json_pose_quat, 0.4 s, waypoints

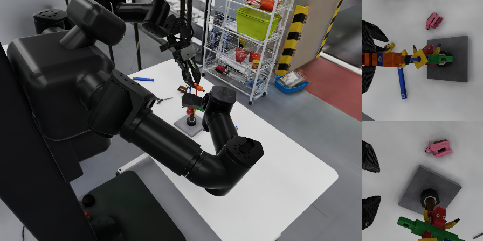R 438 -112 128, 25 40 -88, 73 51 44, 36. L 462 13 253, 6 -51 -86, 99 12 -1, 18. Camera -163 -689 924, 45 57 -69, 79 -61 1
{"right": {"position": [0.438, -0.112, 0.128], "rotation": [0.026, 0.429, 0.870, 0.243], "gripper": 0.036}, "left": {"position": [0.462, 0.013, 0.253], "rotation": [0.196, 0.640, 0.722, -0.177], "gripper": 0.018}}

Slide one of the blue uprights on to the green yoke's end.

{"right": {"position": [0.484, -0.136, 0.095], "rotation": [0.142, 0.165, 0.964, 0.152]}, "left": {"gripper": 0.000}}
